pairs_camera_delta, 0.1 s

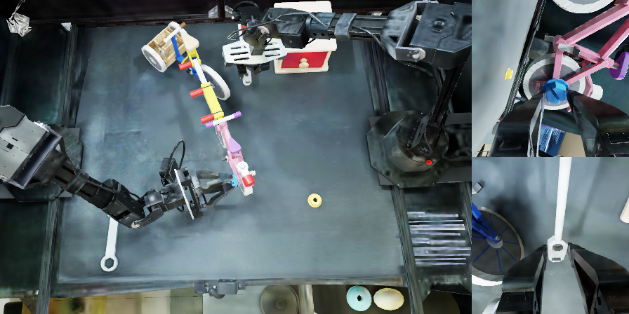R 30 -218 959, -18 23 96, 96 -17 22, 23. L -14 57 835, 92 -35 14, -12 -63 -77, 24. Camera 914, -1 -30 -95

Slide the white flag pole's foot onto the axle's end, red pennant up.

R: position x=+7 y=+17 z=-15 rotation rx=+6.8 ry=-7.5 rz=-7.6 grip=-23 | L: position x=+0 y=+0 z=+0 rotation rx=-0.1 ry=+0.0 rz=+0.0 grip=-24
